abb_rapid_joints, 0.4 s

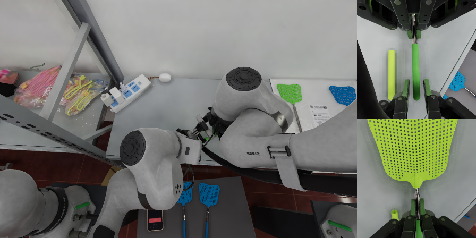R joints 74 21 -18 -132 11 152 105, 297 -44 37, 2 -1 -100, -82 -57 -1, 9. L joints 25 -69 -106 -147 -121 135 64, 239 38 41, 28 -41 -87, -82 -58 1, 27. Camera 66 71 654, 42 6 -91, 7 -100 -3
T_ROB_R: MoveAbsJ [74.4,21.0,-17.7,-132.2,10.6,151.8,105.4], vmax, fine, tool0;
T_ROB_R: g_MoveTo 8.7;
T_ROB_L: MoveAbsJ [24.9,-68.6,-106.4,-147.3,-121.4,134.8,64.1], vmax, fine, tool0;
T_ROB_L: g_MoveTo 27.0;

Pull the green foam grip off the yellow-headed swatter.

T_ROB_R: g_MoveTo 0.2;
T_ROB_L: MoveAbsJ [25.1,-68.9,-107.3,-147.1,-121.7,135.2,63.9], vmax, fine, tool0;
T_ROB_L: g_MoveTo 26.6;
